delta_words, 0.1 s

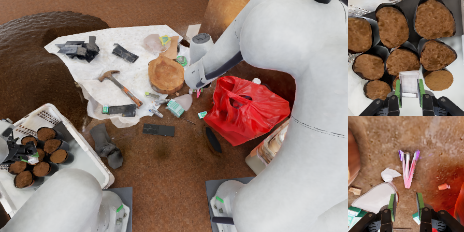R 173 804 504, 14 99 -3, 98 -15 -16, 38. L -554 729 113, 0 100 1, 86 -1 50, 30. Camera 883, 4 92 39, 100 -5 0

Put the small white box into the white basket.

R down 1 near 3 tipaway 0 close 1 L left 14 down 31 away 8 tipaway 0
